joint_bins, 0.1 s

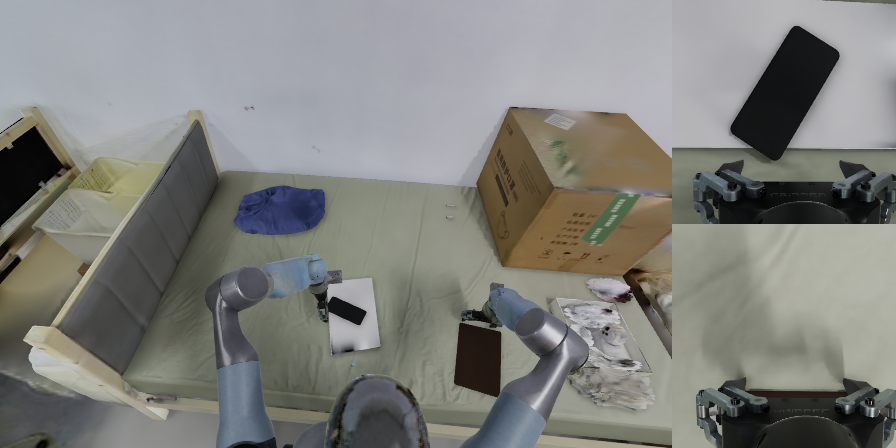R joints -133 -55 40 62 149 -32 -3, 587 -480 0, 21 -4 -98, -15 -99 0, 103. L joints 132 71 -66 -72 -73 26 40, 566 124 41, 2 -14 -99, -99 -16 0, 103. Camera -59 55 1233, 68 4 -74, 9 -100 2

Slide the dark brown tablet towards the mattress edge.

131 130 127 134 127 131 130 255 128 128 128 128 128 128 128 255
